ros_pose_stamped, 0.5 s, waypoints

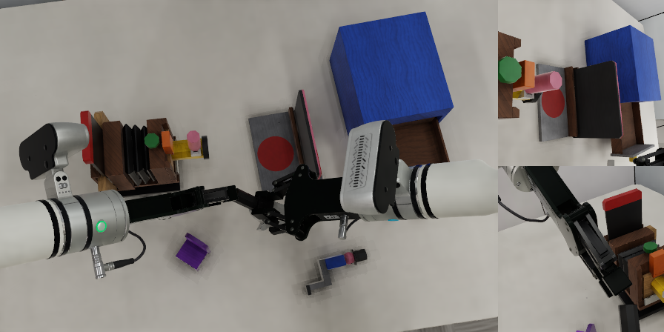R 316 -19 159, 16 79 -60, 93 -32 -17, 18. L 328 40 192, 16 -78 -60, -8 -62 78, 29. Camera 168 24 921, 26 -4 -97, -14 -99 0
right_pose: {position: {x: 0.3163, y: -0.0195, z: 0.1587}, orientation: {x: -0.749, y: -0.487, z: -0.317, w: 0.318}}
right_gripper: {position: 0.0176}
left_pose: {position: {x: 0.3278, y: 0.0395, z: 0.1917}, orientation: {x: 0.894, y: 0.000, z: 0.091, w: 0.439}}
left_gripper: {position: 0.0286}

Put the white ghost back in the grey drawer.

right_pose: {position: {x: 0.3263, y: -0.1093, z: 0.1699}, orientation: {x: -0.904, y: -0.327, z: -0.199, w: 0.189}}
right_gripper: {position: 0.0009}
left_pose: {position: {x: 0.3271, y: 0.0425, z: 0.1925}, orientation: {x: 0.894, y: 0.001, z: 0.090, w: 0.438}}
left_gripper: {position: 0.0285}
